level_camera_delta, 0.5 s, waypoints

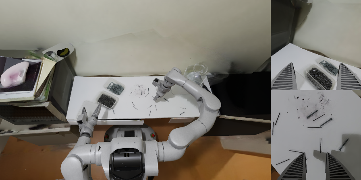R 195 1189 601, -15 99 7, 65 5 76, 55. L -297 1054 457, -3 33 94, 94 -30 14, 119. Camera 1258, 1 87 49, 100 -1 0

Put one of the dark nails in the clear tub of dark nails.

R490519521492507484490 L500500500500500500499
